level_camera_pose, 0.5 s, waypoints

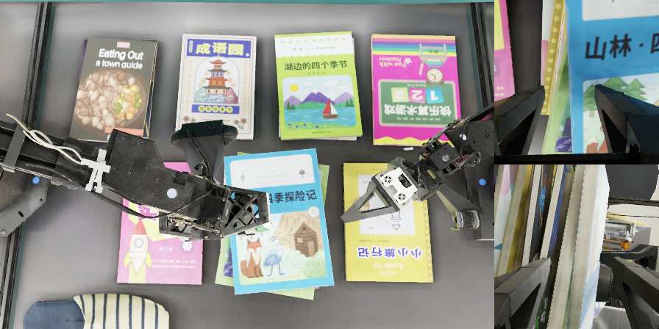R 155 705 99, -80 24 -56, -20 -97 -13, 47. L -42 696 90, 14 99 1, 99 -14 8, 37. Camera 809, -2 97 25, 100 2 0
R539676275420524444480403487047 L489674272514599501599486508037

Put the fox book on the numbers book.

R539676275420524444480403487048 L490674272515599501599485508036
